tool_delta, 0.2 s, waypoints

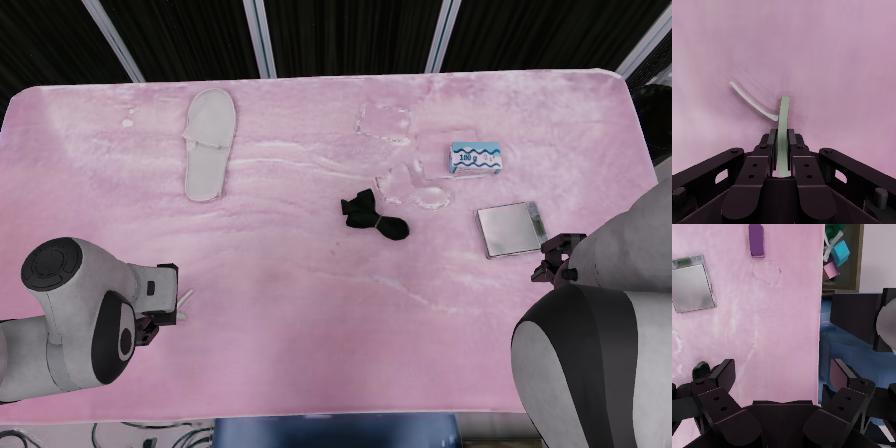R 237 553 99, -1 100 -2, -2 -2 -100, 85. L -338 828 153, 0 100 0, 8 0 -100, 9. Camera 858, -2 93 37, 100 2 0

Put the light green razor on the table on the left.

L500503499499501500491
